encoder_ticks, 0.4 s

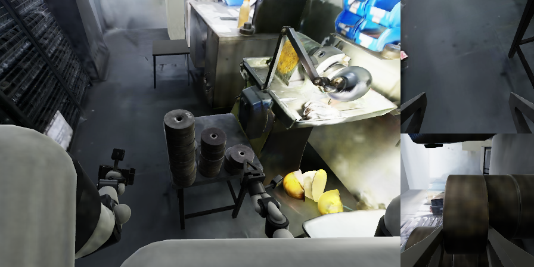R joints 24 9 -1 -91 87 9 -26, 534 -157 101, 99 17 1, 1 0 -100, 40. L joints -12 4 26 -41 -23 -1 -15, 577 361 -1, 75 10 -66, -2 -98 -18, 89. Torso joints 553. Base. Camera 64 58 723, 72 -5 -69, -3 -100 4
2326,2154,2034,1009,3040,2153,1755,40,1917,2089,2346,1582,1785,2034,1879,89,553,0,0,2048

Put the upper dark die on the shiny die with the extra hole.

2324,2150,2034,1003,3038,2152,1749,90,1917,2089,2346,1582,1785,2034,1879,89,553,0,0,2048
